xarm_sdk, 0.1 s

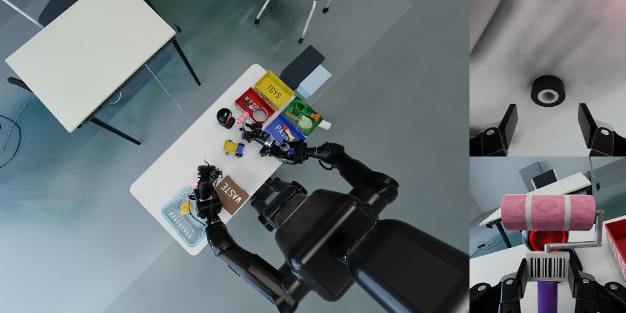R 537 -156 120, 96 19 -19, 11 -92 -37, 46. L 491 157 44, 24 -25 -94, 71 70 0, 67. Camera 385 66 1047, 7 -7 -100, -71 -71 0
right.set_servo_cartesian([537.0, -155.6, 119.6, -117.9, -65.5, -53.1])
right.set_gripper_position(449)
left.set_servo_cartesian([491.4, 157.2, 44.0, -179.8, 20.2, 134.5])
left.set_gripper_position(652)

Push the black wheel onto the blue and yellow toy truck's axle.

right.set_servo_cartesian([515.6, -181.0, 125.8, -134.7, -60.9, -36.6])
right.set_gripper_position(0)
left.set_servo_cartesian([492.0, 154.9, 29.8, -179.7, 20.1, 134.5])
left.set_gripper_position(660)
